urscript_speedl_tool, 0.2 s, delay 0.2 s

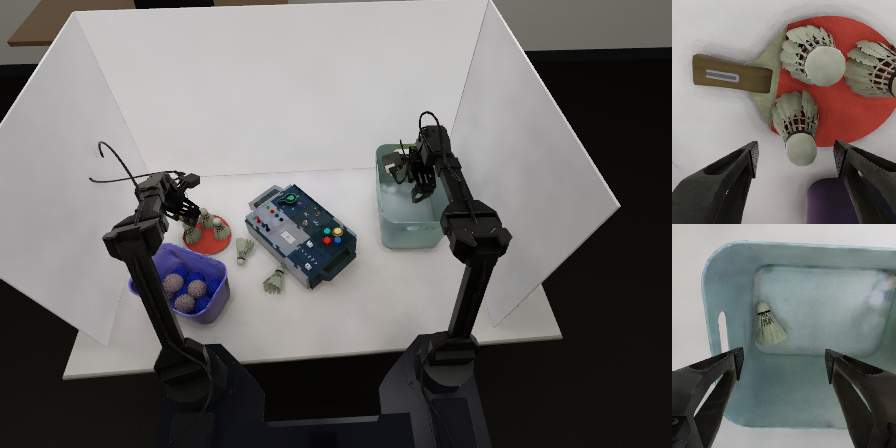R 228 814 659, -3 100 1, -6 -1 100, 70. L -483 957 644, 0 100 2, 90 1 -44, 59. Camera 1054, 0 83 55, 100 0 0

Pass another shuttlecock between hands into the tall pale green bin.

speedl(in_tool([0.185, -0.223, 0.031, -0.26, 0.97, -0.11]), a=5) # right
rq_move(1) # right
speedl(in_tool([-0.002, 0.002, 0.009, -0.01, -0.01, 0.00]), a=5) # left
rq_move(185) # left
